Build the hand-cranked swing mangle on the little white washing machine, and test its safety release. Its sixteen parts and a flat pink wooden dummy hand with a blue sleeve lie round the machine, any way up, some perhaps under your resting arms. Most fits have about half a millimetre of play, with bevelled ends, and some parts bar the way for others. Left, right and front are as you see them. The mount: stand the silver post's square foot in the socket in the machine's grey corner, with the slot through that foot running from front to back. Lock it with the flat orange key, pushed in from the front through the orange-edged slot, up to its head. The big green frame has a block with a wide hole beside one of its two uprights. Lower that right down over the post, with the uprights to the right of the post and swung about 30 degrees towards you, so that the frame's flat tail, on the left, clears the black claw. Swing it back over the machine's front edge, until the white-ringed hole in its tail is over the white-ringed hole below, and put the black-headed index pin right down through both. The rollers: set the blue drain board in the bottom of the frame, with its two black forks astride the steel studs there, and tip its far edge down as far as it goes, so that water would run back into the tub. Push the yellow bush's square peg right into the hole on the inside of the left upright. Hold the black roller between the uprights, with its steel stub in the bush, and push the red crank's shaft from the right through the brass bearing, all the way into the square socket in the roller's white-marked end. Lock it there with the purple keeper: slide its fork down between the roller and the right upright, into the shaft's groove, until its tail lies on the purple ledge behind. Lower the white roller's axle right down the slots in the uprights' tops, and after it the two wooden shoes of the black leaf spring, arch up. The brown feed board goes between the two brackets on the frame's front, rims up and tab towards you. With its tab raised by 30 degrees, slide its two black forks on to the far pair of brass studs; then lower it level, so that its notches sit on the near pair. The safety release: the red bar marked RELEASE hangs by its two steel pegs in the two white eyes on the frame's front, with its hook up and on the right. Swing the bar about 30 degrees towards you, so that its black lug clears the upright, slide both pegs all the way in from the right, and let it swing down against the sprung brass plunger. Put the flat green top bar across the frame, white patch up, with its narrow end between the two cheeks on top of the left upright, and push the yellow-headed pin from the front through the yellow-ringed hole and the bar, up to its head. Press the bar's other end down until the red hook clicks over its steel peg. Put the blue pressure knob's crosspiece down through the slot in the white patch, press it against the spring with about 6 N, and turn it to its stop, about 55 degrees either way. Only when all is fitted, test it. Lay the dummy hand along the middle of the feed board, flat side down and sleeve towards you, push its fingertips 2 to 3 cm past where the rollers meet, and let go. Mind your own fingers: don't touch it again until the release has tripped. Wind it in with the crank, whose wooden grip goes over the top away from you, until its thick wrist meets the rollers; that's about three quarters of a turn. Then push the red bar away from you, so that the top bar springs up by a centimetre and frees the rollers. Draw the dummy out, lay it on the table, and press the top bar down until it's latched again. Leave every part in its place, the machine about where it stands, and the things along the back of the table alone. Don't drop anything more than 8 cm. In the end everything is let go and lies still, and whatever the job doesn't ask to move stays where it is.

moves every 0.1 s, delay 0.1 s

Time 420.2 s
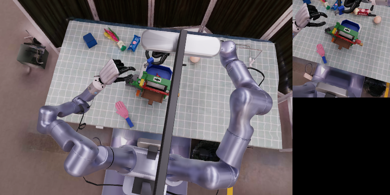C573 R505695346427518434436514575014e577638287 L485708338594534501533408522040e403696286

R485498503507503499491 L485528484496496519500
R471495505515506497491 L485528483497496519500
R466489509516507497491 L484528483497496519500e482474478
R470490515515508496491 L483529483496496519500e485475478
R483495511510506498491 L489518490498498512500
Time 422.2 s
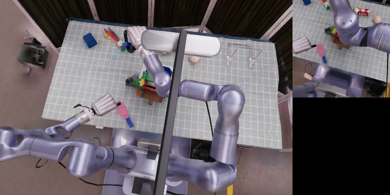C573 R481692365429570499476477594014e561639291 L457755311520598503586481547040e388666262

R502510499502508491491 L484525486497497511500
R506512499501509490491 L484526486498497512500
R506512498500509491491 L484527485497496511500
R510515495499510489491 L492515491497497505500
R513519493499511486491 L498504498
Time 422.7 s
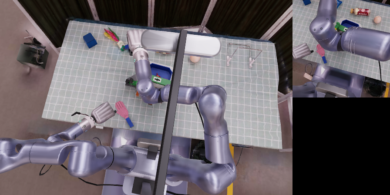C573 R484698365443581511487478597014e548640290 L449768304500600500586500552040e387669254

R515522489497512484491 L501499501
R517523487496512484491
R519522485496511485491
R520521483495510485491
R521520481494510484491
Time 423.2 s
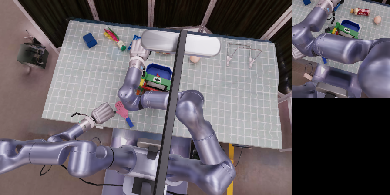C573 R493708359470594515502485599014e533644287 L449769304499600499585501552040e387669253

R522519481493510484491
R523518479493510485491
R522516479493509486491
R513510487496505491491
R511507489496505492491
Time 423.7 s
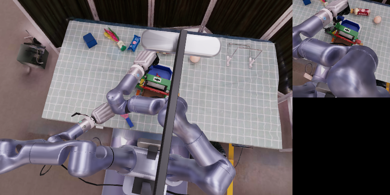C573 R504717349498600506515495599014e522651284 L449769304500600499585501552040e387669253

R514506488495505490491
R513508487495505492491
R509505491497503495491
R508504494498503495491
R509503495497503494491
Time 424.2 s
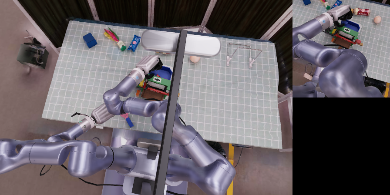C573 R510720345510599499522499598014e518656283 L449769304500600499585501552040e387669253

R508504495497503495491
R506503496498502496491
R506503496498502496491
R506502496498502496491
R506502496498502496491
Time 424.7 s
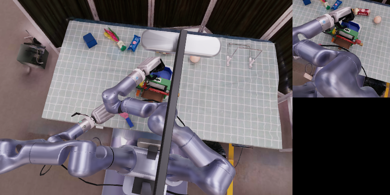C573 R513721343518598494526501597014e516660282 L449769304500600499585501552040e387669253

R504502497498502497491
R502502498
hold
hold
hold
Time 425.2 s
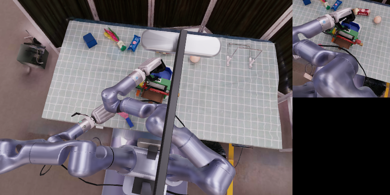C573 R515722342521597491528502596014e514662281 L449769304500600499585501552040e387669253

R501503499
R500506499
R500507499
R500507500
R500507500499499500491
R500505500
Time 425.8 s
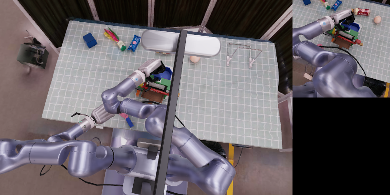C573 R515724342521597491528503596014e514664281 L449769304500600499585501552040e387669253

R500505500
R500506501
R500507501
R500506501
R500507500
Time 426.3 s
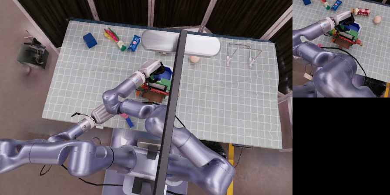C573 R515727342522597491527503596014e514665281 L449769304500600499585501552040e387669253

R500508500
R500505500
R500505501
R500506501
R500505500
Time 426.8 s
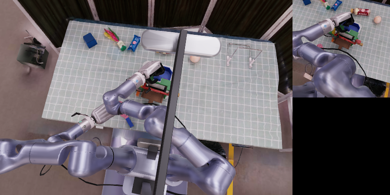C573 R515729342522597491527503596014e514667281 L449769304500600499585501552040e387669253

R499504499
R499503499
R499503499
R499503499
R499503499
R500503499
R500502500
hold
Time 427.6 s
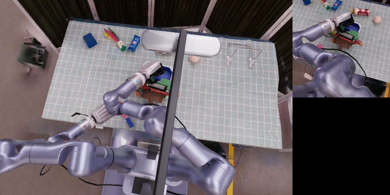C573 R515730342522597491527502596014e513668281 L449769304500600499585501552040e387669253

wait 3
R500501499
R500502499
R500503500
R500503500
R500502500
R500502500
